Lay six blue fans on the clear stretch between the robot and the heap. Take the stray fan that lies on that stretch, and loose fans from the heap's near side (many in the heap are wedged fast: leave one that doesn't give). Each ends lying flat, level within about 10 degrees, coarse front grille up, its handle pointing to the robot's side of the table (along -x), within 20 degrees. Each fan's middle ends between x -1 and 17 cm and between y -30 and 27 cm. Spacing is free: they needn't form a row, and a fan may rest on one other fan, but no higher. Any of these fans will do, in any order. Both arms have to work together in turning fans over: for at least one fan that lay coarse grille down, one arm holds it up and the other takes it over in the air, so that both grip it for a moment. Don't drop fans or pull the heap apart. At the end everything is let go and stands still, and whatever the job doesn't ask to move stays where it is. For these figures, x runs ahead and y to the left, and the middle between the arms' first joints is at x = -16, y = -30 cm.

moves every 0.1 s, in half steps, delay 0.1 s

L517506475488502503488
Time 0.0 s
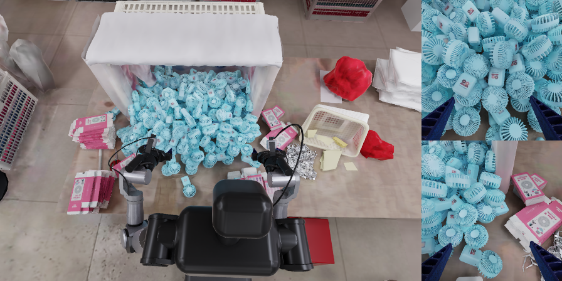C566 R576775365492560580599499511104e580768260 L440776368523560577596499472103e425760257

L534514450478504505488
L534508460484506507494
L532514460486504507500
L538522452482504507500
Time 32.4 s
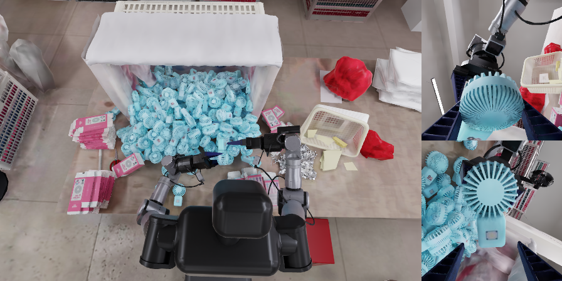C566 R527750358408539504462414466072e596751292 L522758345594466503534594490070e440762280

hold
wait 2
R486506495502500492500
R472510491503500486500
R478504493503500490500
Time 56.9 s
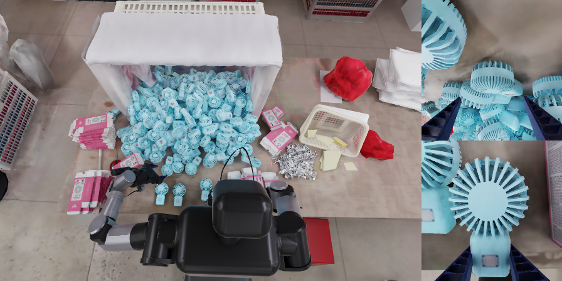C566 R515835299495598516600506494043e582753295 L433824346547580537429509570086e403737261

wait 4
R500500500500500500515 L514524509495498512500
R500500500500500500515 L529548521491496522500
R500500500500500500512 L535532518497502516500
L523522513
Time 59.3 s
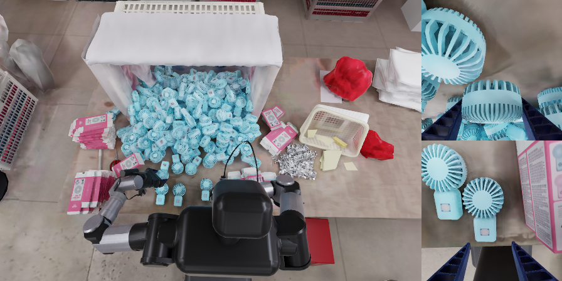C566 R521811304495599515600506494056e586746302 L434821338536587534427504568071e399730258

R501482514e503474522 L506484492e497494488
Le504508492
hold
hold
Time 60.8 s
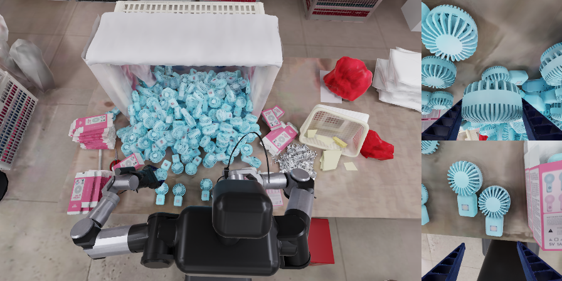C566 R518801307476597508597524499070e599736305 L435812337537587533463481591071e395721255

R491468510491496522500 L498498504534578530490
R488468509491496522500 L496500504532576530490e504516504
R489470515491496520500 L498500504532576530490e504516504
R491472512491496520500 L498498506534578530490
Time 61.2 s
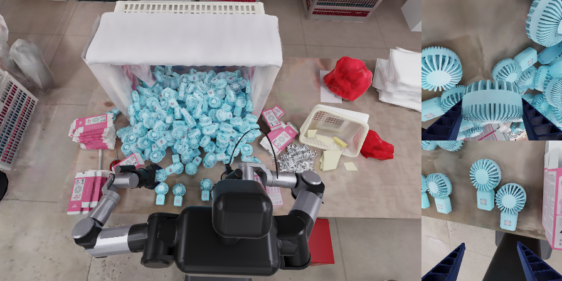C566 R516795308462593501593538501070e606734302 L435812337536587533520458589071e396722256

R491472514491498520500 L498498504534578530490
R493472510491498520500 L498500502534578530490
R493472514491498520500 L522480495529550511490
R493474512491498518500 L548458492522522491490
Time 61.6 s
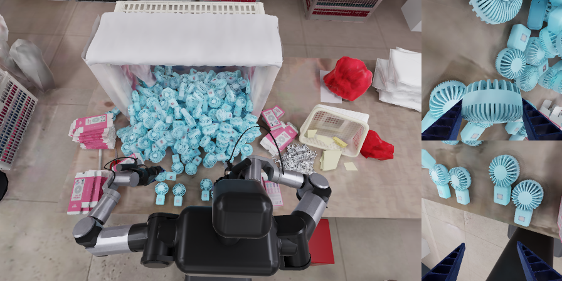C566 R514789310448585493586552501070e611732299 L435811337538586535570449550071e396723256

R495484512495500512500 L536468492513512489490
R497486510495498510500 L538468492512512491490
R494482508493498512500 L546458492515512489490
R495482510495500512500 L552454489515514487490e506510468
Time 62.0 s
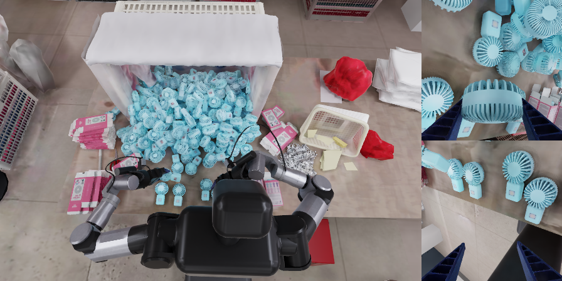C566 R512785311440579487580560501070e613732298 L444803335548579539571439535071e396722251

R494482508495498514500 L550456490515514487490e509516472
R494480508493498514500 L554452491515514485490
R495482510493498512500 L550454490513514487490
R493480510493498514500e494518492 L550454490513516487490
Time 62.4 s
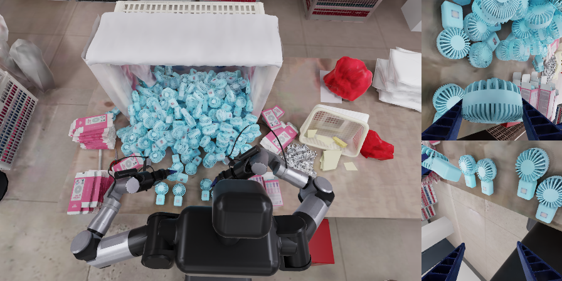C566 R510780312432571481572569500070e613734296 L456792333560568542568428518071e397724245

R494480508493498514500e492520490 L552454489513516487490
R494482506493498512500 L550456490513514487490
R494482506493498512500 L550454490513516485490
R492482508493498514500 L552452489511518485490
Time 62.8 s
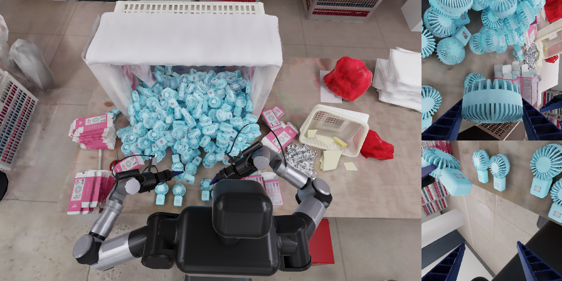C566 R509776313426564477566575498070e612736296 L465784331570559541562422505071e399727243

R494482508493498514500 L550454492511516487490
R492478508491496516500 L550452492513520483490
R490474508489496519500 L554450489515524481490
R494486508493498510500 L530472499509514490490
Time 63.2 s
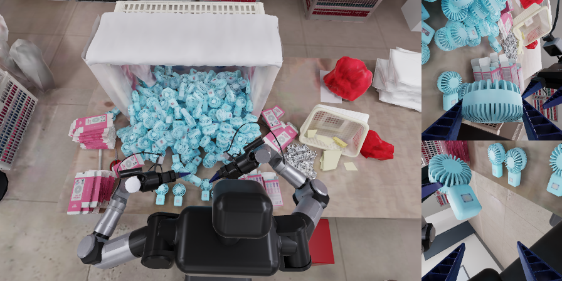C566 R507770314419551470555584495070e609739296 L478773328583544533551415486071e401732245

R494486506495498510500 L524480497507516488490e515534517
R490474506491496518500 L530474495511524481490e521544527
R488470509489496521500 L530472497511526477490
R489472511489496519500 L524478497511526477490
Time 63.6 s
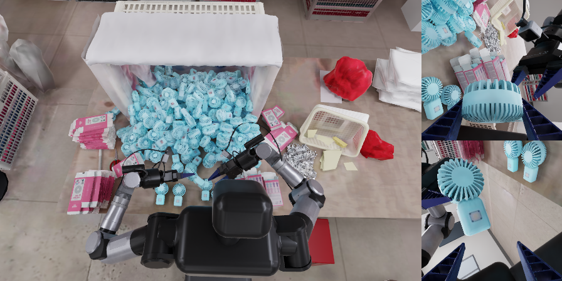C566 R505766315416541465547588492070e606741296 L483768327591534524540412474071e404738249

R488474509489496519500 L516486499509524480490
R490478508491496516500 L512490501505522484490
R494486506493496512500 L508492502503518488490
R494488504493498512500 L508492502505518486490
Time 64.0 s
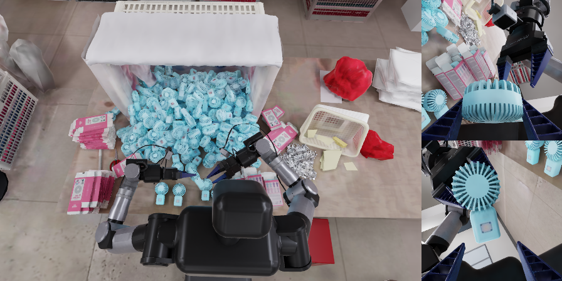C566 R503761316413527459535593486070e601743298 L486765326598519507521410462071e408745260

R494488502493498514500 L506494500505518486490
R494490502493496512500 L506496502503518488490
R492494502496498506500 L504496502501520486490
R490494502 L504494502501520484490
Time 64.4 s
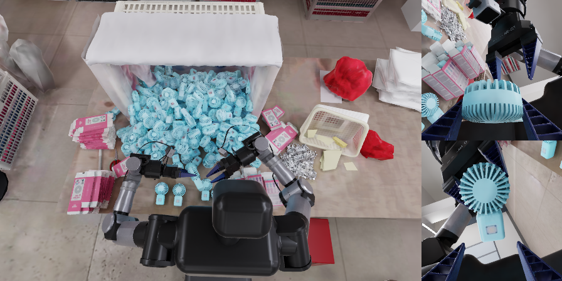C566 R501759317412518456528595483070e598745298 L487764325599509493505410457071e412747268

R492494500 L504496502501518488490
R496496500 L504498502500510494490
L502498504
hold
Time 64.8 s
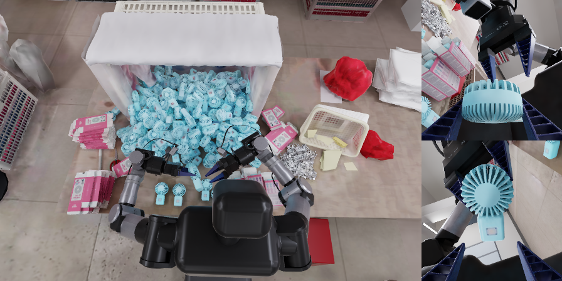C566 R500758317412518457527595483070e597745298 L488763325599504485497410457071e415749275

hold
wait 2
R478504491510506496500
R461508482520510493500
R467508474520506495500
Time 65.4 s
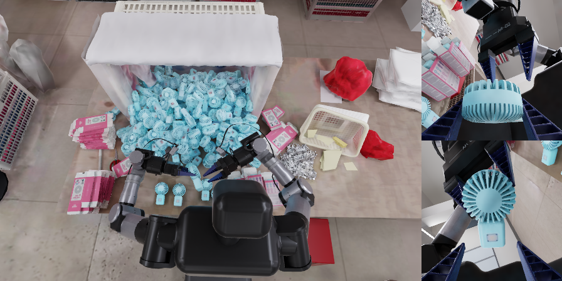C566 R497758316411522461529595487070e598745298 L488763325599504485497410457071e415749275

R481506483510502496500
R485506487502500498490
R482510491500500500490
R481508489500500500495
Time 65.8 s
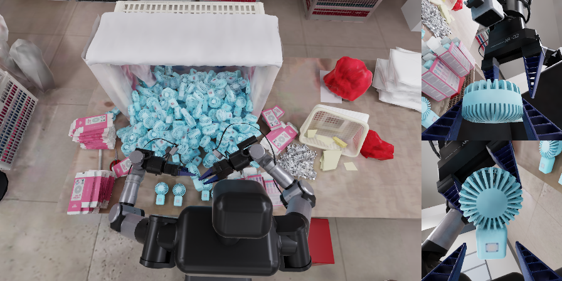C566 R492759313410527464531595494062e599746296 L488763325599504485497410457071e415749275

R486508491
R490506491
R490506493
R490506493
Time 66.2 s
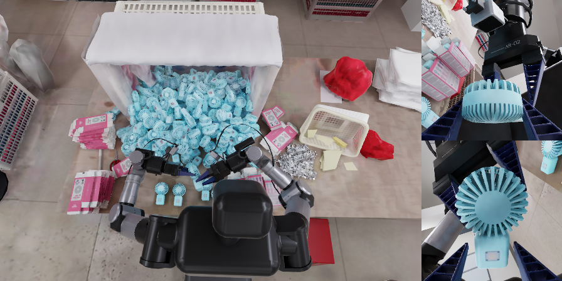C566 R489760312410527465531595494061e597747296 L488763325599504485497410457071e415749275

R490506493
R492506494
R496504496498500500460
R500502498498500500460
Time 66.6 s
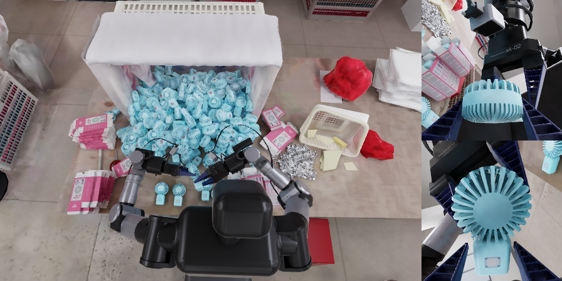C566 R487761311410527465531595494047e596747296 L488763325599504485497410457071e415749275

R500504498498500500460
R500502498498500500460
R500502498498500500460
R500502498500500500460
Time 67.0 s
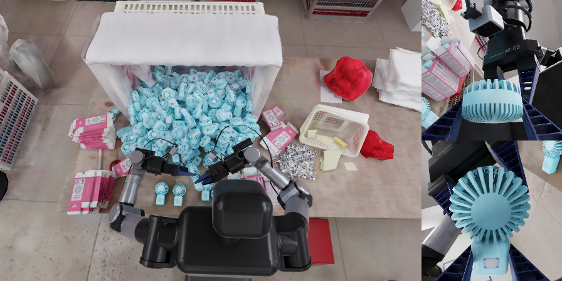C566 R487761311410527465531595493043e596747296 L488763325599503485497410457071e415749275

hold
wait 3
L500500500502500500515
L500500500502500500515
L500500500500500500512
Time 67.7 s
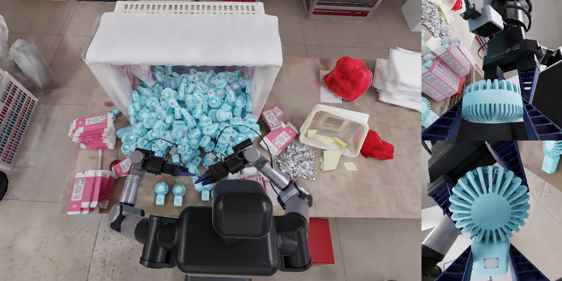C566 R487761311410527465531595493043e596748296 L488763325599504485497410457077e415749275

hold
hold
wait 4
R512514503500500496490 L470502505
R524530505502502494490 L440506511
